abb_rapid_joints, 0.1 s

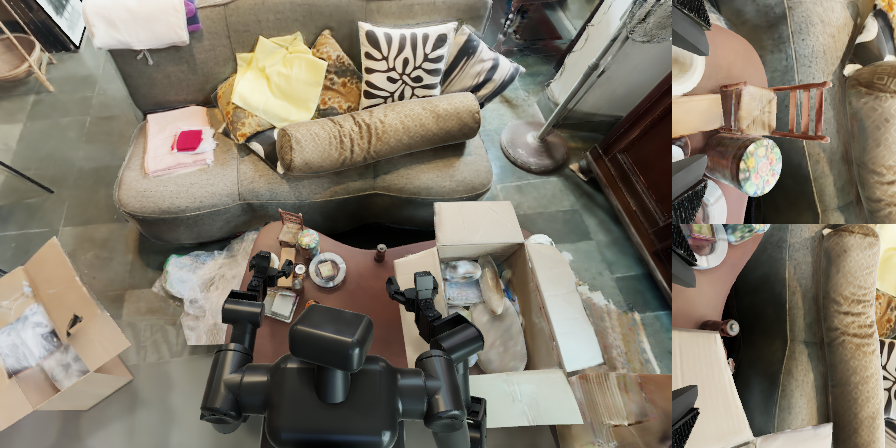R joints 20 -17 -18 -160 -50 79 -21, 376 -226 341, 81 13 -58, 16 -99 1, 82. L joints 10 12 1 -124 9 54 -5, 481 239 195, 80 -11 -59, -16 -99 -3, 82. Camera -32 -10 1491, 45 2 -89, 3 -100 0
T_ROB_R: MoveAbsJ [20.1,-17.0,-18.3,-160.4,-49.9,79.3,-20.5], vmax, fine, tool0;
T_ROB_R: g_MoveTo 82.4;
T_ROB_L: MoveAbsJ [10.0,12.4,1.0,-123.6,8.6,53.6,-5.1], vmax, fine, tool0;
T_ROB_L: g_MoveTo 82.4;

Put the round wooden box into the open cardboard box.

T_ROB_R: MoveAbsJ [20.0,-16.8,-16.5,-160.7,-50.0,80.7,-22.0], vmax, fine, tool0;
T_ROB_L: MoveAbsJ [10.5,13.2,2.4,-123.9,9.2,53.5,-6.3], vmax, fine, tool0;
